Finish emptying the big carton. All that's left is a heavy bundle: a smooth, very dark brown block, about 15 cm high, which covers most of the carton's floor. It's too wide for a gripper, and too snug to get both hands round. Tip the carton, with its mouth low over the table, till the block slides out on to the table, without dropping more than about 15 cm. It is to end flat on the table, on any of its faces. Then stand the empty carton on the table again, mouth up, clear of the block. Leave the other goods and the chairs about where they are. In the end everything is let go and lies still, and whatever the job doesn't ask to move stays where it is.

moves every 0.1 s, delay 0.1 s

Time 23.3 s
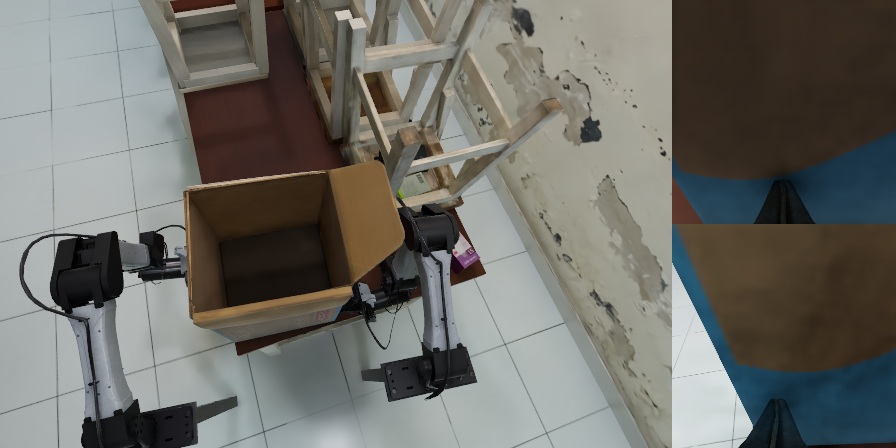C566 R519752291407528475477511597000 L439748324595525519518505402000

R495492488505497504500 L526504491494507499500
R496493492505497503500 L526505491493507499500
R498496500506499502500 L519509489493505501500
R500500506508500500500 L514512488493504503500
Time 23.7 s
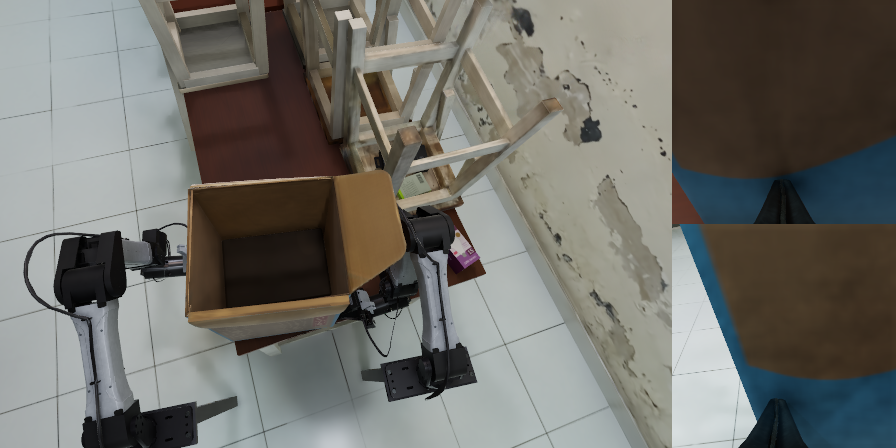C566 R518751288408527473475509596000 L440748325595525517517504402000

R502503510509500498500 L508516488492503505500
R503505512509501497500 L504519488492502507500
R504507513510501496500 L502520488492502508500
R507506513509503496500 L499518488493501507500
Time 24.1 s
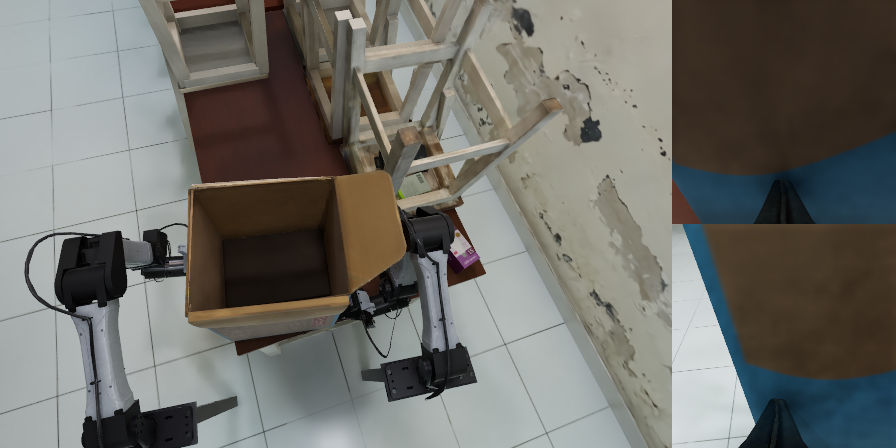C566 R518752288408529474474506596000 L440750324595527516516503401000

R509505511507504496500 L496514490494500506500
R511504509505505496500 L493511491495499504500
R513503508504506496500 L491510492495498504500
R513503506503507496500 L490510492496497504500
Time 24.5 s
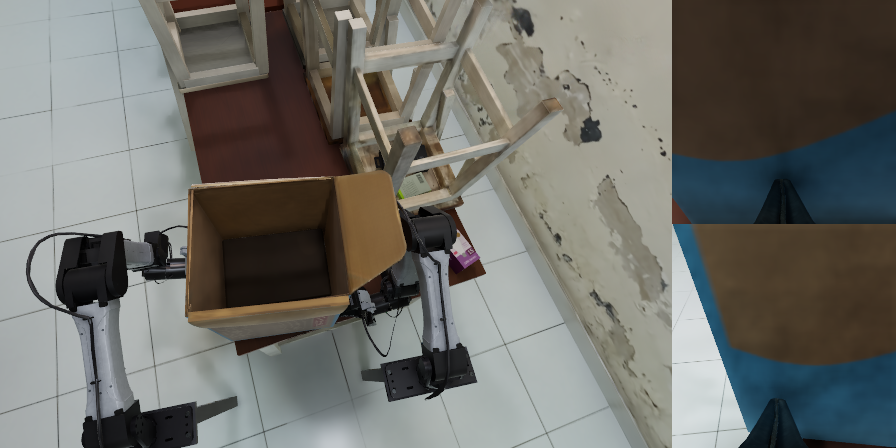C566 R520753290408531477477503597000 L440751323594529515516500401000

R512502505503506496500 L489509493496497504500
R509502503503504497500 L490508496497497504500
R507502504503503497500 L492506500499498504500
R505502503503502497500 L494506500499499504500
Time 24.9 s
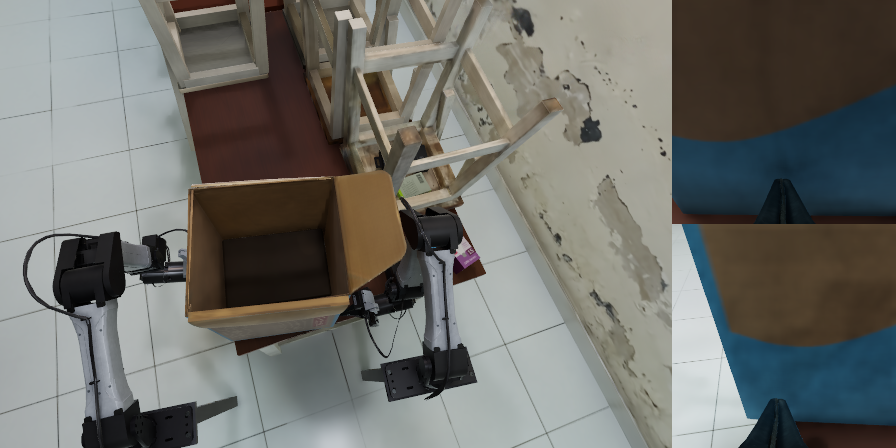C566 R521753291407531481481503598000 L439752321594530516517498402000

R505502503502502497500 L494506500500499504500
R505502502502502497500 L494506500500499504500
R505502502502502497500 L495505501500499503500
R505502502502502497500 L496503501
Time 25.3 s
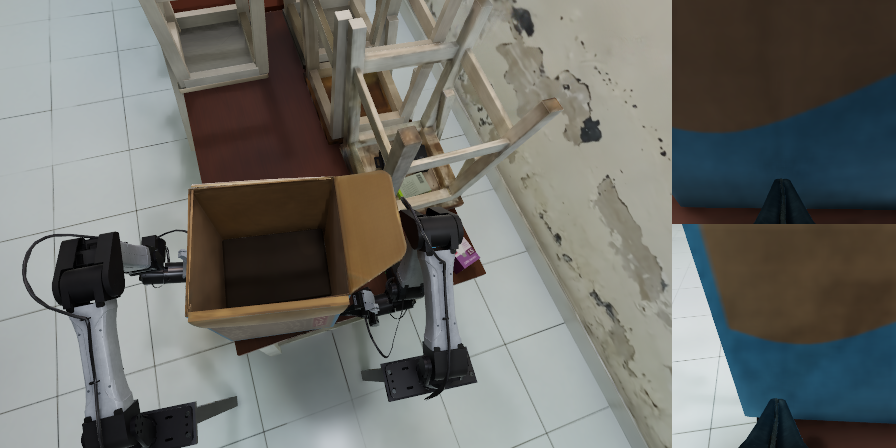C566 R522753291407532482481502598000 L438754320593532516518497402000

R503501503 L498501502
R501500504
R500499503
R500498503
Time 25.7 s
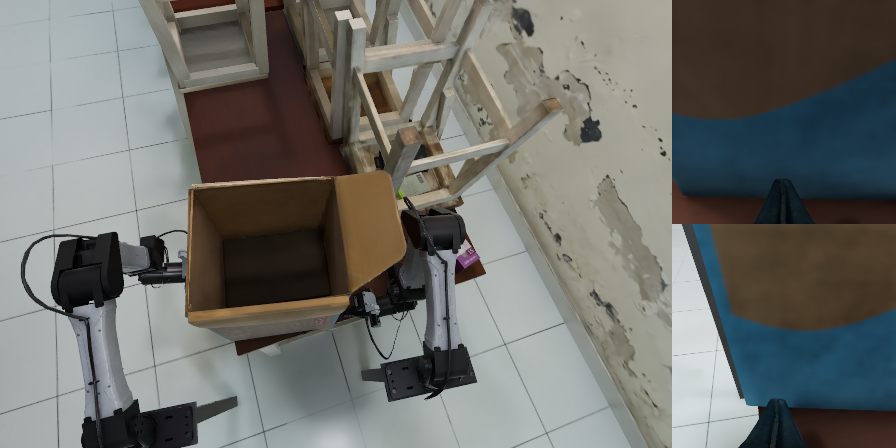C566 R523754291408534483482501598000 L437754321593533517518498402000

R500498502
R500498502
hold
hold
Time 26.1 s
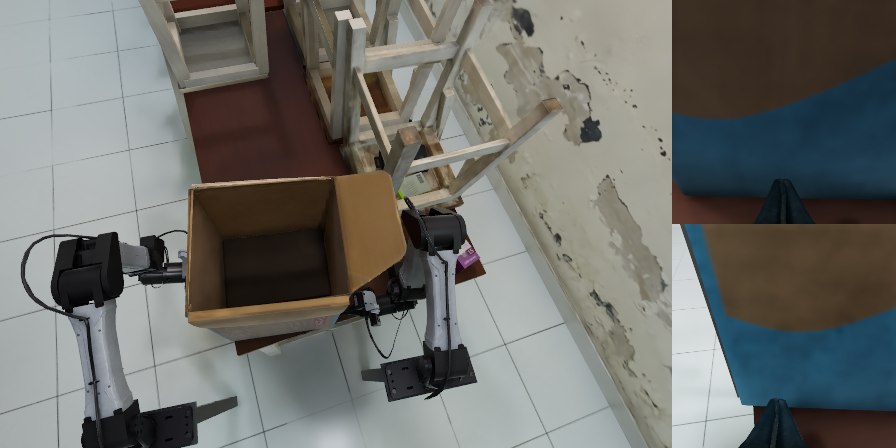C566 R523754292408535483482500598000 L437754321593533517518498402000

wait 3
R506489501499504500500 L498498499
R512479503499509499500 L496498497500498500500
R514467504499511499500 L496498493
R512462505500510499500 L497497491
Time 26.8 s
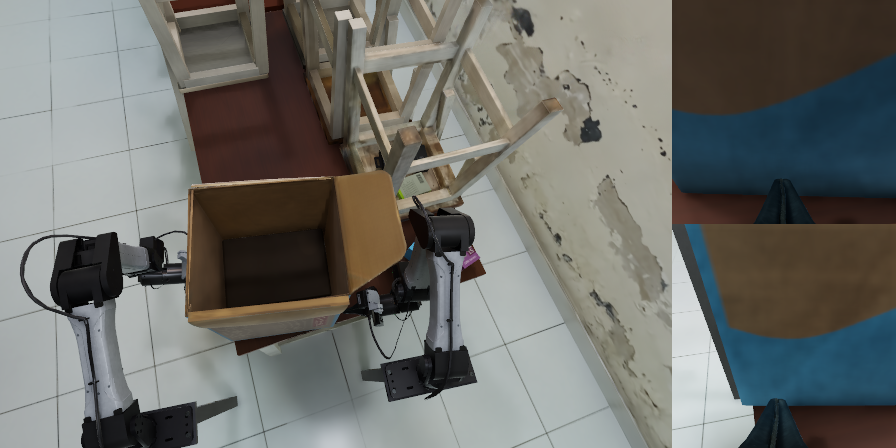C566 R526747292407535491490501600000 L437755318593533517519495402000

R509462507501508498500 L497494496
R510463507500509498500 L498492498504499501500
R513463504497511498500 L498491498505499501500
R514463502495512498500 L499490497506499501500
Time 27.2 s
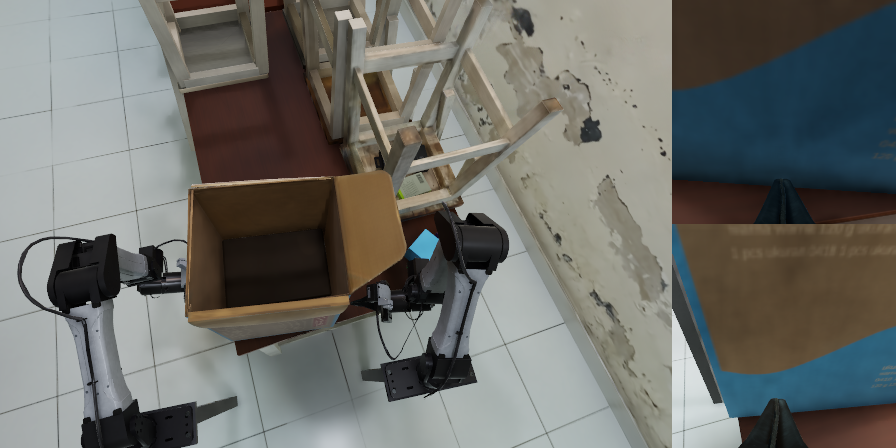C566 R530733296407536503501494600000 L437757313593533517521492402000

R510475499494508498500 L497488504507499501500
R508475500493507498500 L497487504507499501500
R509473499492508498500 L497487503507499501500
R512465501493511498500 L498487498506499501500
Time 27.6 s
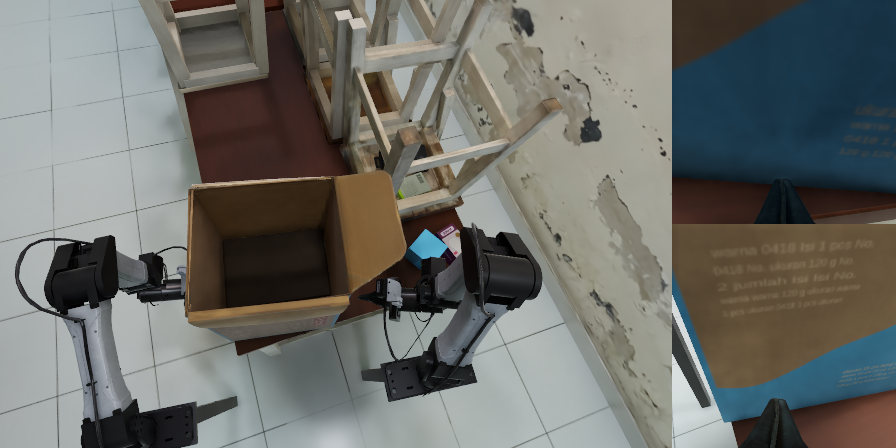C566 R533723298408538512511494599000 L438757309593533518521492403000

R509474500493508499500 L498488501506499501500
R508475498491508500500 L498488500507499501500
R508474496489508500500 L499488499507499501500
R510465501492510499500 L499488496506499500500
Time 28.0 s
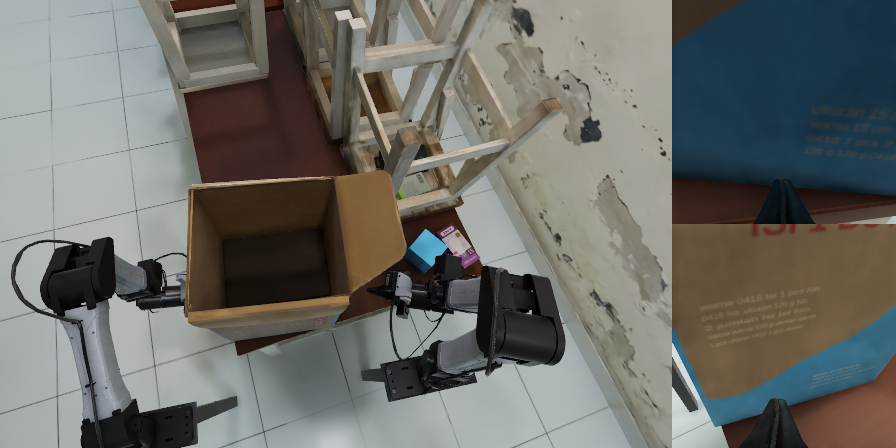C566 R536713300410539521520493598000 L438756305593533518522492403000

R507473501493507500500 L498489501506499500500
R507473501491507500500 L498489501507499500500
R509469504491507500500 L498489498507498500500
R511459508494509499500 L499488494507498500500
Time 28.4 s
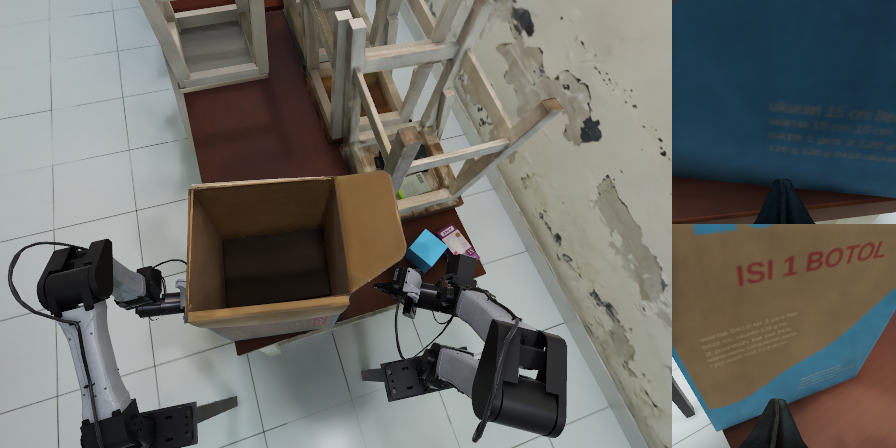C566 R539702300413541529529495596000 L439756300592533519523492403000

R508468507495506500500 L498488500508499500500
R506470503494506500500 L498489501508499500500
R506468503493506501500 L498489501508499501500
R509457507496507499500 L499489496508498500500
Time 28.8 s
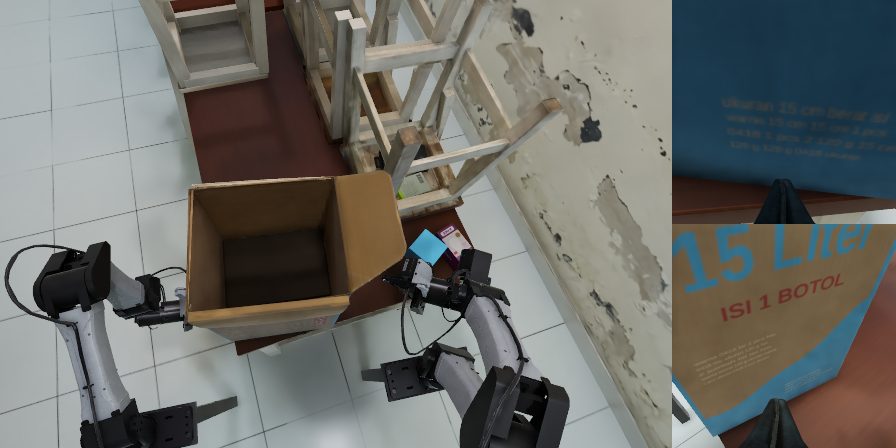C566 R542692302416542534536496593000 L439756296592533521525493403000

R507465508497506499500 L500489498507499500500
R506466506496505500500 L499490500508498500500
R505465504495505500500 L499490500508498500500
R507455507497506499500 L498490499508498500500
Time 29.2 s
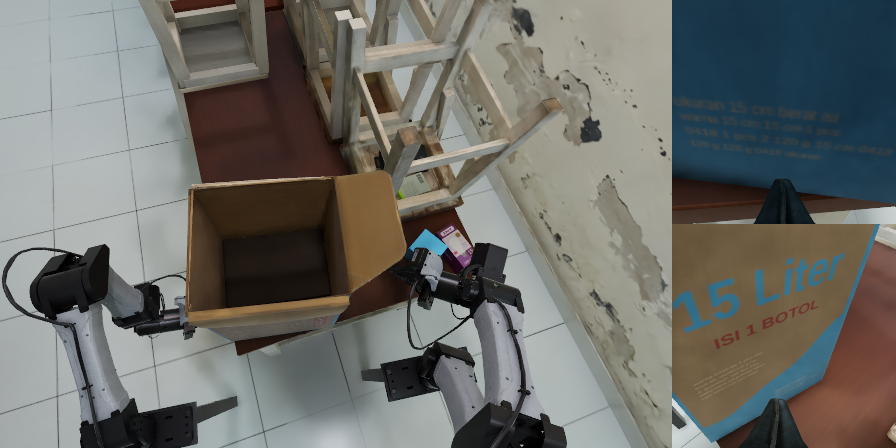C566 R544681304418543539541497591000 L440756291592533523526494404000

R506463507499505499500 L498490501506498499500
R504465505498504500500 L498490502507498499500
R504464505497504500500 L499490502507498500500
R504454507498504499500 L500490497506498499500
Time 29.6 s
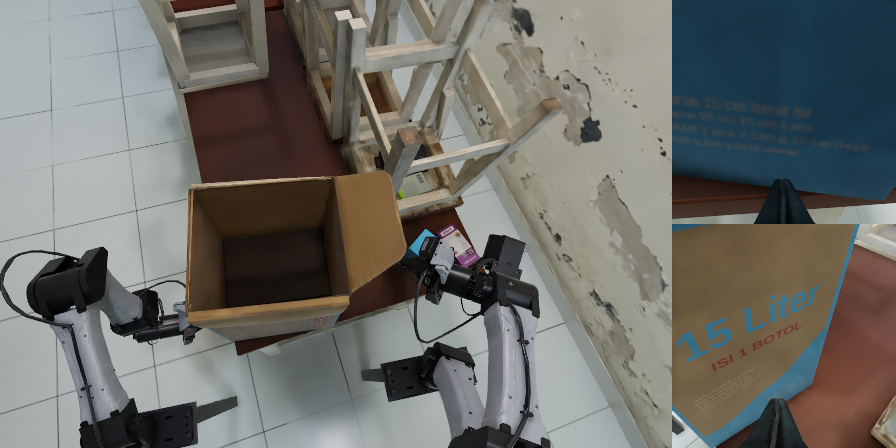C566 R545670306420543542545496589000 L440756287591533524528494404000

R504462507500504499500 L499491500505499499500
R502463505499503500500 L498491504506499499500
R501463504498503501500 L498492504507499499500
R501453506500503500500 L499492500506499499500
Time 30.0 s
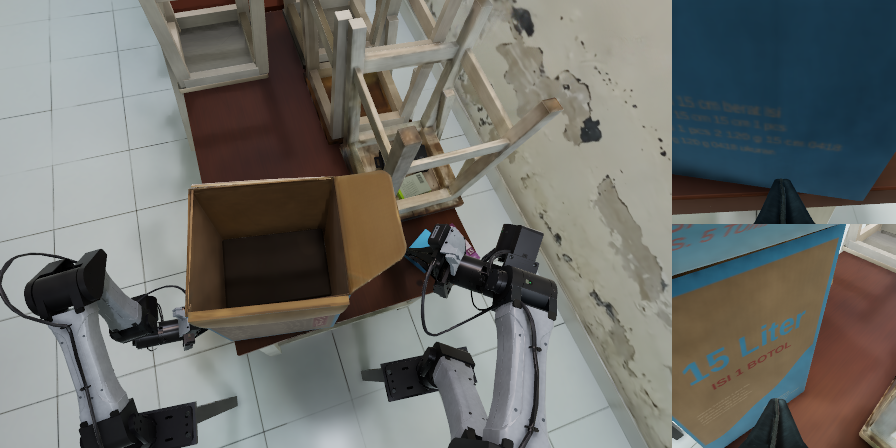C566 R546657307422543545548496587000 L440755285591533526529494404000

R501463506 L500492500506499499500
R498466506499500501500 L500492501506499499500
R497465507 L499493503506499499500
R494456508499498501500 L499493504505499499500
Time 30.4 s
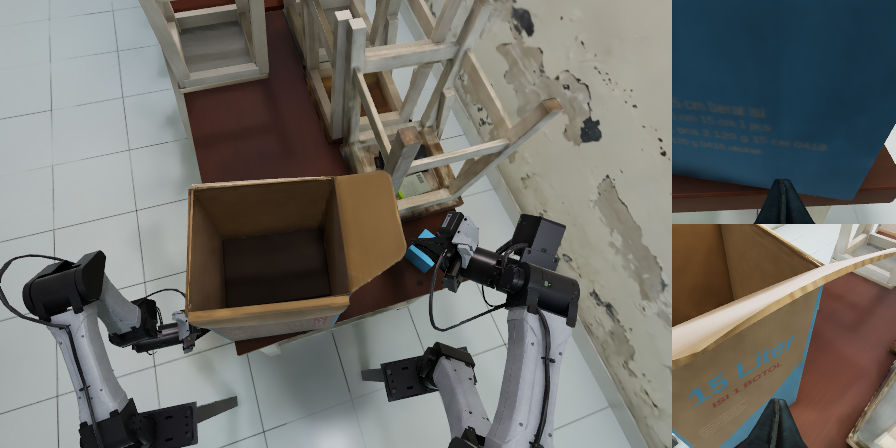C566 R546647307423541548550494586000 L441755283591533527530495405000

R495465506 L499493504505499499500
R486471504499494501500 L500493504504500499500
R478472502499490501500 L500493504504500499500
R476470504500488501500 L499494505504500499500
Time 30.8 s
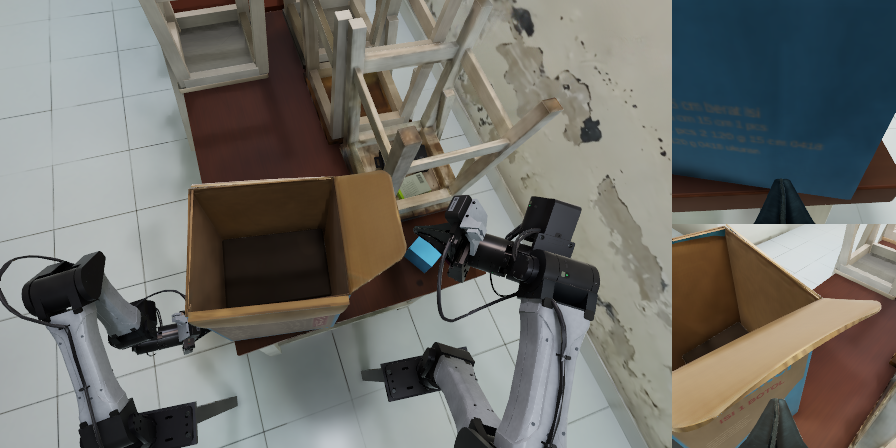C566 R542635308419541542545496589000 L441755283590533527530496405000

R472484505501486501500 L499494505504500499500
R468500504501484501500 L499494505503500499500
R476519504501489501500 L499495505503500499500
R490532510503496500500 L499496504
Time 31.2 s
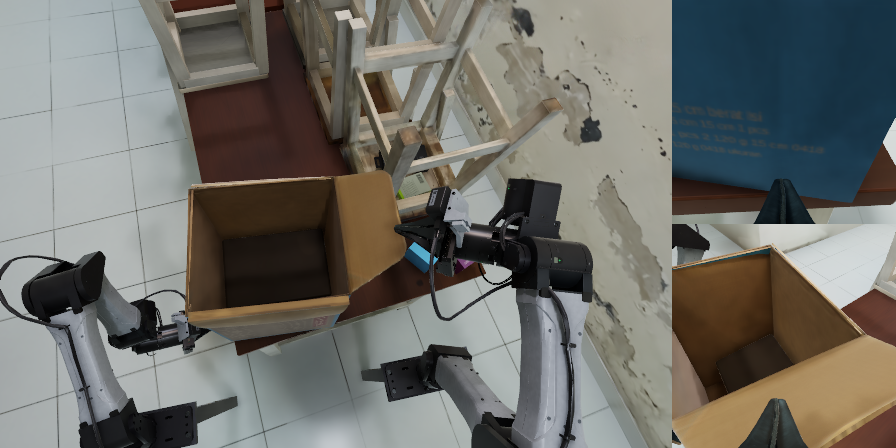C566 R532634305413540527529499596000 L441754283591531528530497405000

R499527513504500500500 L499497503
R507522514508504500500
R513522515510507500500
R513520514509507500500
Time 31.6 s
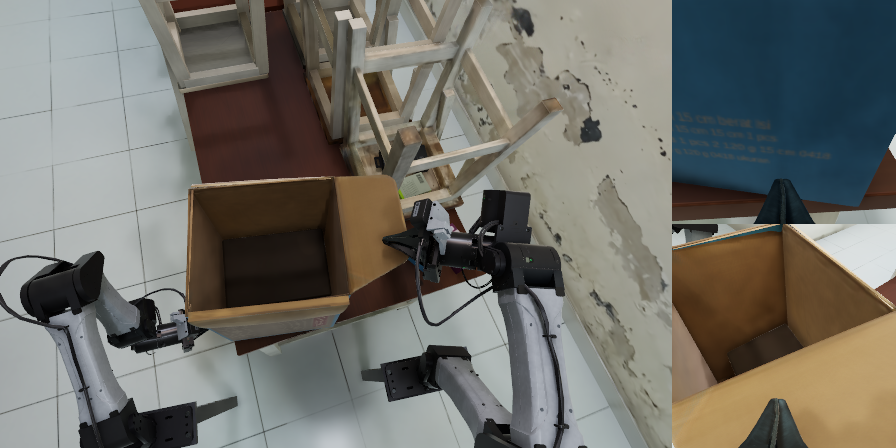C566 R533647306413541529533503594000 L440753284591531529530499405000

R510522513509505500500
R509525514510503500500
R507522513509502500500
R502522513509499500500
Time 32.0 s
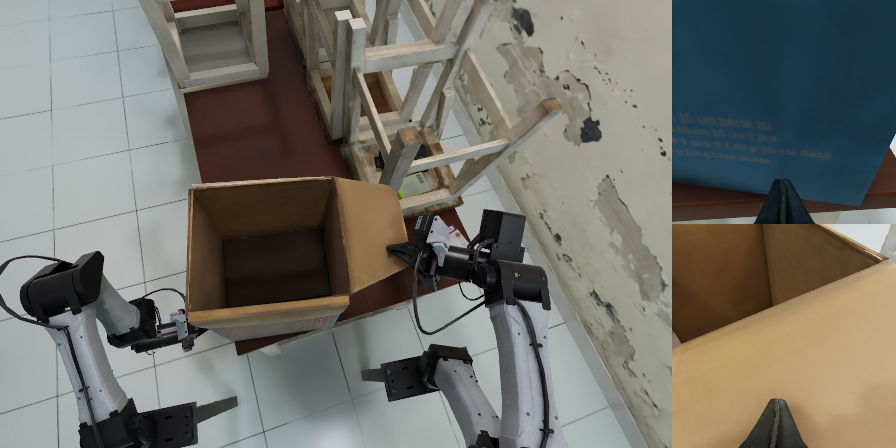C566 R537658306415541534539505592000 L440753284591531529530499405000

R497523512511495500500
R496520510511494500500
R489521509511490501500
R483522510511486502500
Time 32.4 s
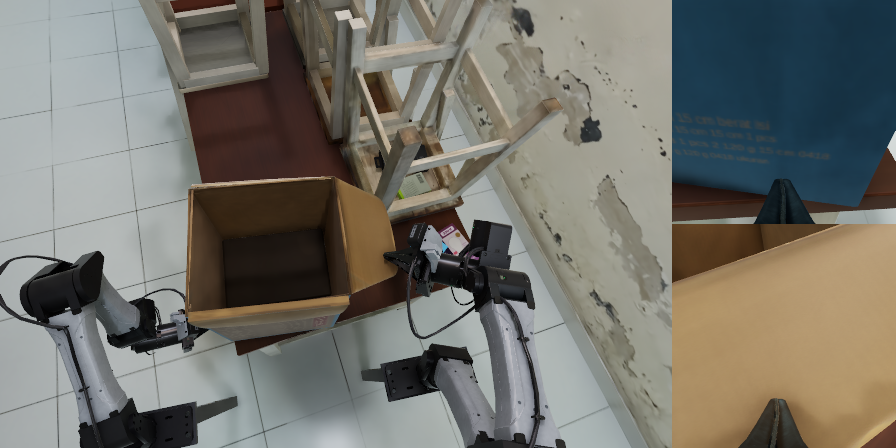C566 R537667306415541533538505592000 L441753284591530528530498405000

R484518509510487502500
R479517508510485502500
R474514507512482503500
R468520505510479504500
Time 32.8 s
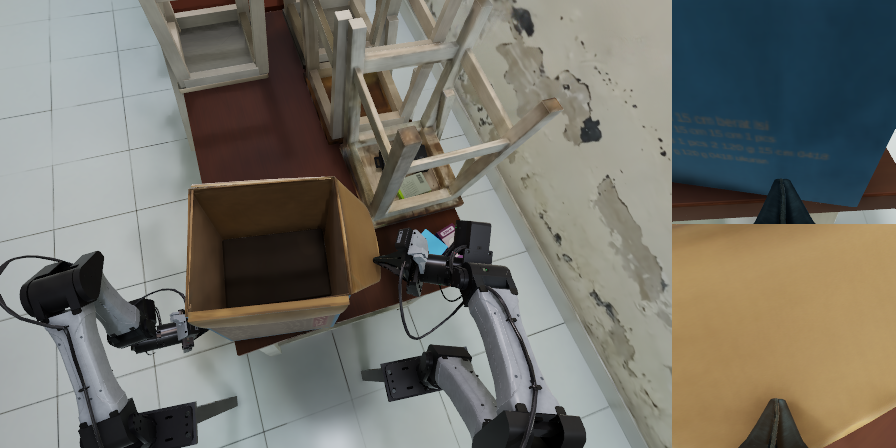C566 R531676306411540521525505597000 L441753284591530528530498405000

R468524505509479504500
R481528507510485504500
R492532508510490504500
R498523508510494504500
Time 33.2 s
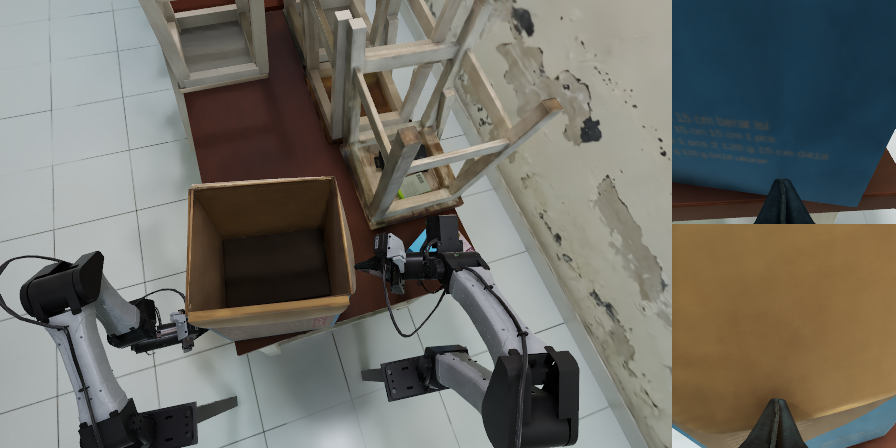C566 R524687305408539506510508599000 L441753284591530528530498405000

R503524507510497504500
R508526507511500504500
R511533505509501504500
R509537503509500504500
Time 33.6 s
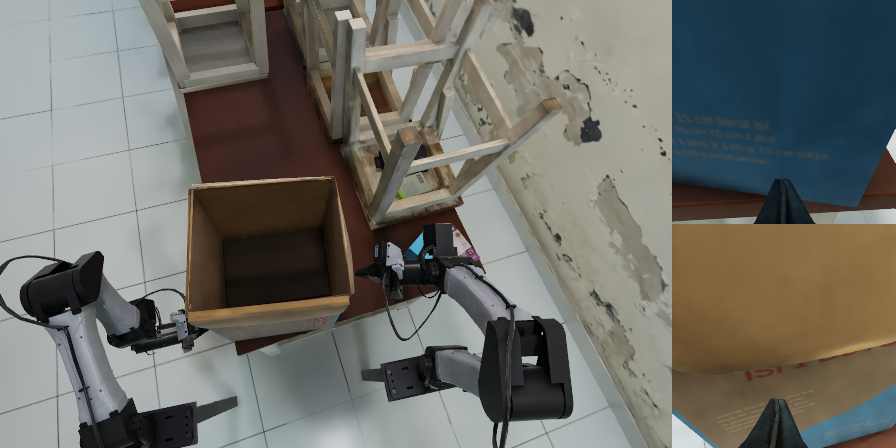C566 R527698303408539507511508599000 L441753284591530528530498405000

R507536503510499504500
R505537503511498504500
R503537502511496504500
R500538501511495504500
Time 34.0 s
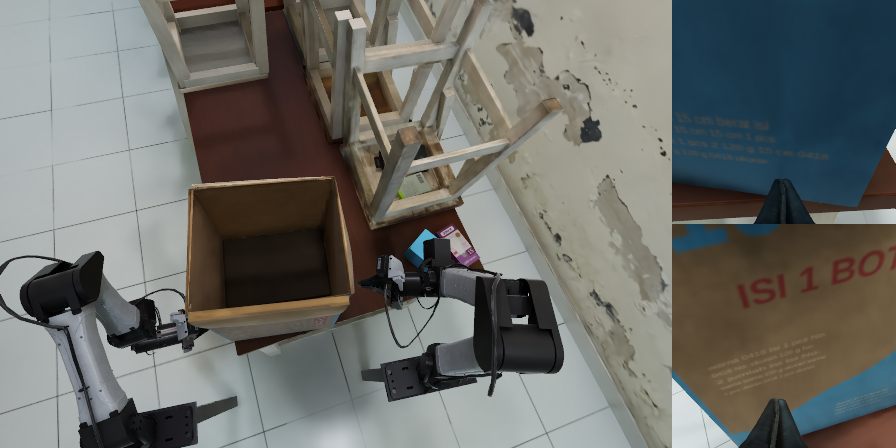C566 R530711301408538508512510599000 L441753284591530528530498405000

R499539500511494505500
R498526502512495504500
R496526502512495504500
R494528503513493504500
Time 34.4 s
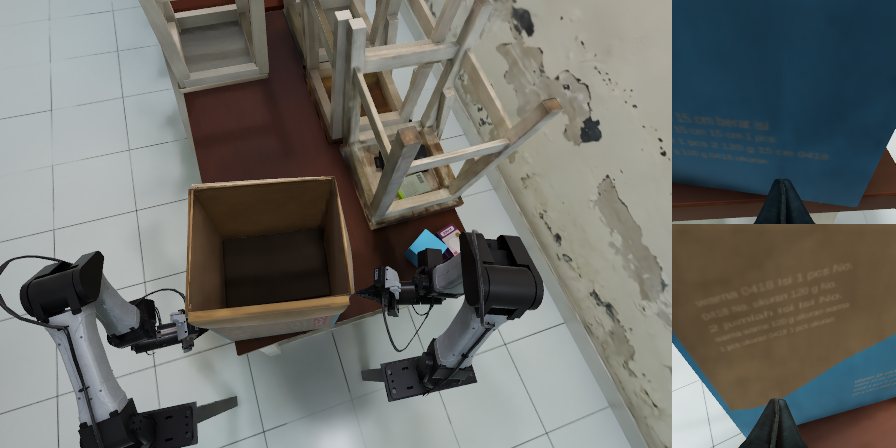C566 R530722299407536505508508599000 L441753284591530528530498405000

R492539498509492505500
R493528501509493504500
R491527504511492504500
R489530503511491505500
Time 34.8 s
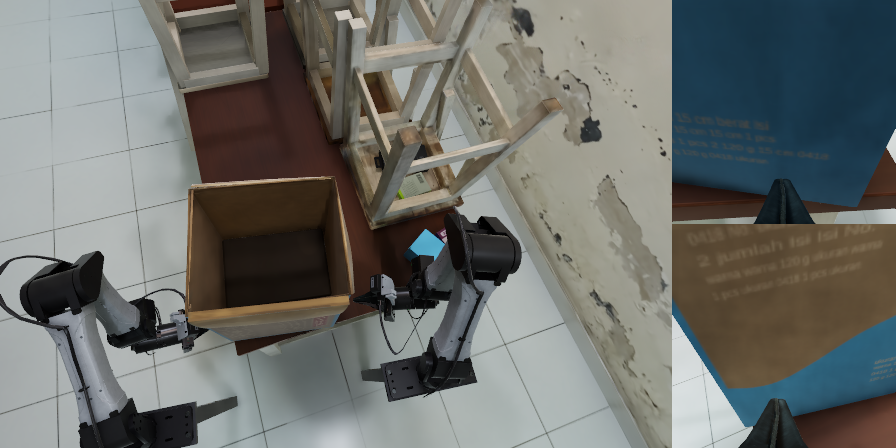C566 R529732297406535501504508600000 L441753284591530528530498405000

R488537499508490505500
R490529497506492504500
R491523498507493505500
R492520499507494505500
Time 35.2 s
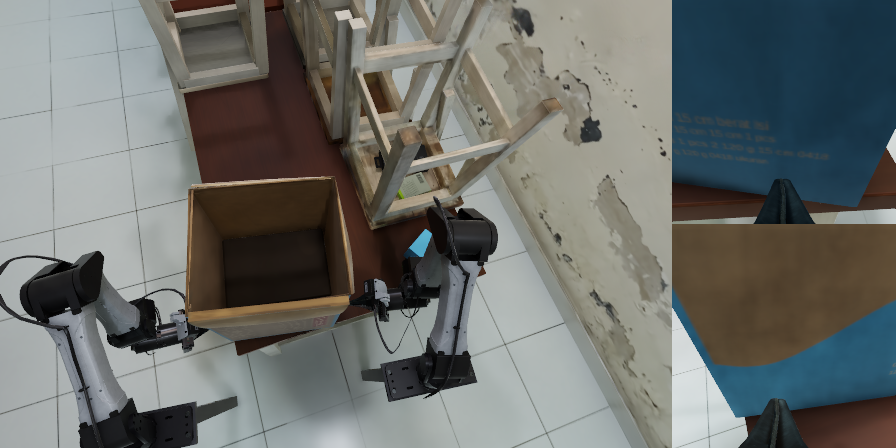C566 R527742296406534494496506600000 L441753284591530528530498405000

R492522497505494505500
R492519496504494504500
R492515496504495504500
R493512495503496504500
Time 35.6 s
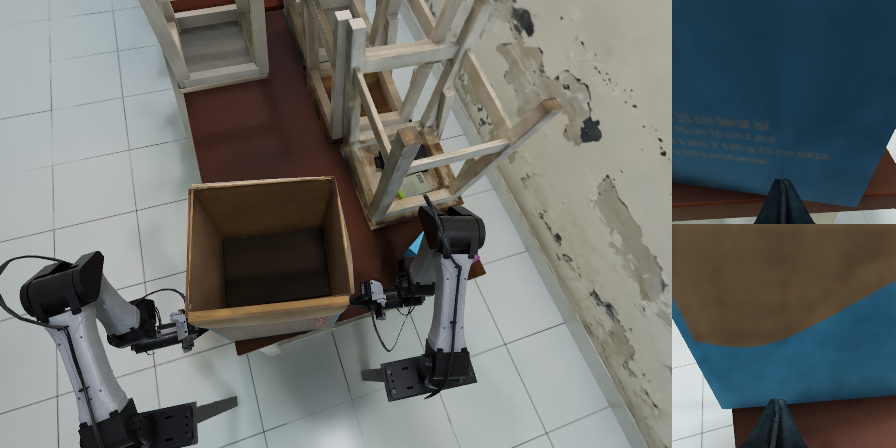C566 R526748297406533492492504600000 L441753284591530528530498405000

R494511495503496504500
R494511496503496504500
R494512496502496504500
R494512494501496504500
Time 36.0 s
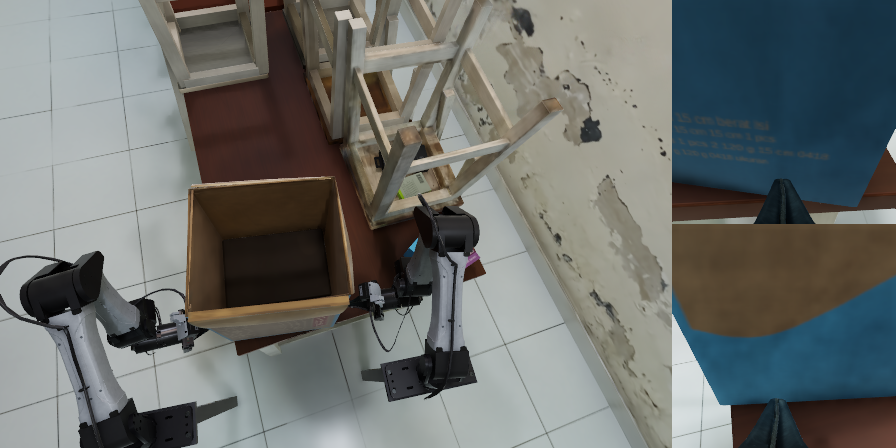C566 R525751297406533490490502599000 L441753284591530528530498405000

R495510493501497504500
R495506492500497504500
R496504491500498504500
R496503493500498503500
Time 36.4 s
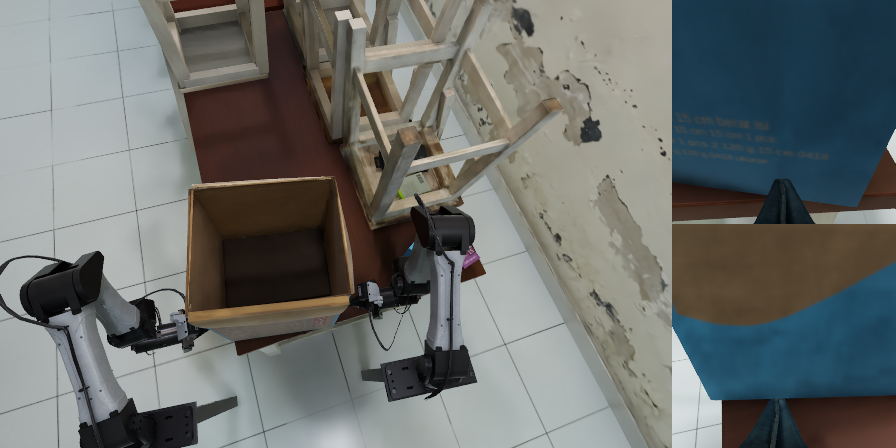C566 R525752298406533489489501599000 L441753284591530528530498405000

R496504493500498503500
R496504493500498503500
R497503495500498503500
R498501498
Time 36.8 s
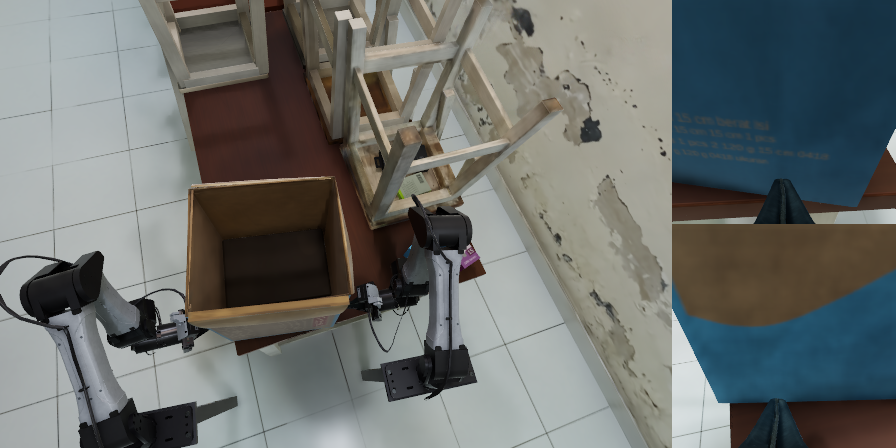C566 R524753295406531487487502599000 L441753284591530528530498405000

hold
hold
hold
hold
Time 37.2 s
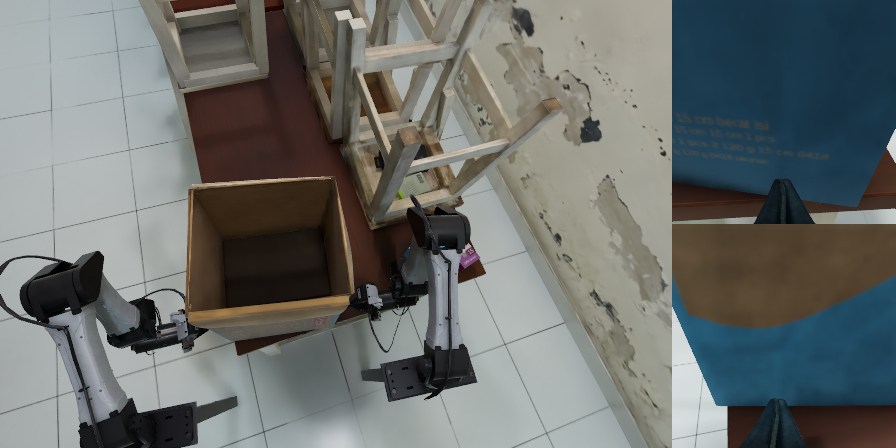C566 R524753296405530487487500599000 L441753284591530528530498405000

hold
R491500500500496501500 L506500501502502499500
R482500500501491503500 L511500503503505498500
R478497499500489504500 L517497503503508496500
R480494498499491505500 L521495502503509495500
